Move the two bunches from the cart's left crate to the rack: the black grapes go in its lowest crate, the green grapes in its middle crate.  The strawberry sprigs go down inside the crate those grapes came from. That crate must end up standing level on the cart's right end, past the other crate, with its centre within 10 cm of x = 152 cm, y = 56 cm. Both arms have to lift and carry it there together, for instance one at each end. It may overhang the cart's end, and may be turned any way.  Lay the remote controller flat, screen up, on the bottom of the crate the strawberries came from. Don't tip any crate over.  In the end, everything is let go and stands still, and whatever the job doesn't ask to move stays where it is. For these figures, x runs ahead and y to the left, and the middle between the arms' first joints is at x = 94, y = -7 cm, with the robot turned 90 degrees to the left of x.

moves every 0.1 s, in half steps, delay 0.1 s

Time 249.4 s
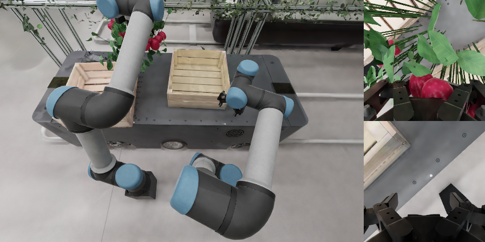C558 R567674373499600500572501431085 L444630433505600492557504582017

L282552403462502517490
L206562337443504518490
L271546364453504512490
L331532390464504508490
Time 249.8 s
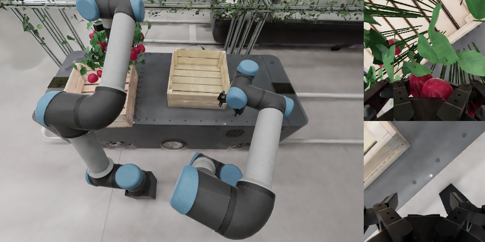C558 R567674373499600500572501431085 L414637420497596474557523579017

L318528361458504503490
L338522365460504499490
L370516386467504499490
L412510418476502499490
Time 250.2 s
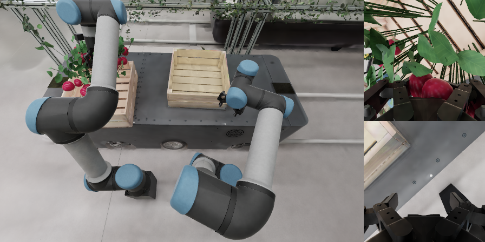C558 R567674373499600500572501431085 L393641405495591459558536573017

L451504450487502500490
L475500474494500499490
L488498485
L494498490
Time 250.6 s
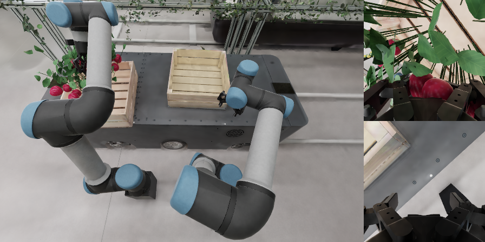C558 R567674373499600500572501431085 L388641400496589454559540571017

L497498494
L499498497
hold
hold
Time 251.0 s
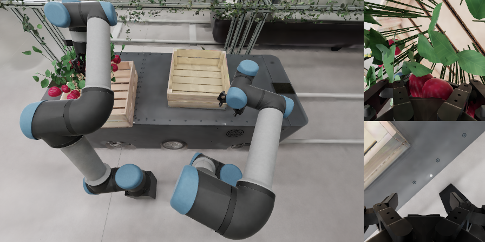C558 R567674373499600500572501431085 L387641399496588453559540570017

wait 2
L502512501
L502524501
L503536499
L503544499
L503548499502500501490
